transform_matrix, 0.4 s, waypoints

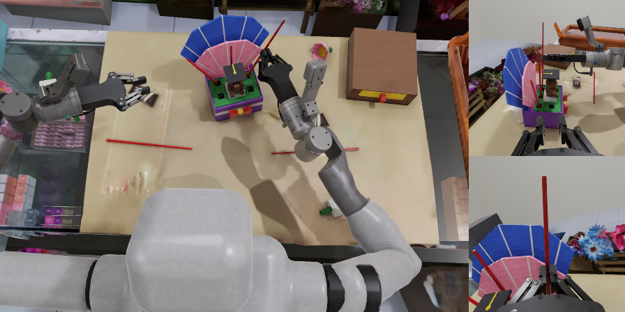R 542 -102 183, 90 42 7, 42 -84 -35, 4. L 422 171 234, 37 -90 -21, -92 -39 5, 20. Camera 2 -45 1040, 31 1 -95, 2 -100 -1
right matrix: 0.092 0.420 0.903 0.542 -0.345 -0.837 0.425 -0.102 0.934 -0.350 0.068 0.183; gripper: 0.004
left matrix: 0.125 -0.919 0.373 0.422 -0.173 -0.391 -0.904 0.171 0.977 0.049 -0.208 0.234; gripper: 0.020

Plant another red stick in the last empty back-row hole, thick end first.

right matrix: 0.103 0.420 0.902 0.541 -0.347 -0.835 0.428 -0.099 0.932 -0.357 0.060 0.176; gripper: 0.000
left matrix: 0.125 -0.919 0.374 0.423 -0.173 -0.391 -0.904 0.171 0.977 0.049 -0.208 0.234
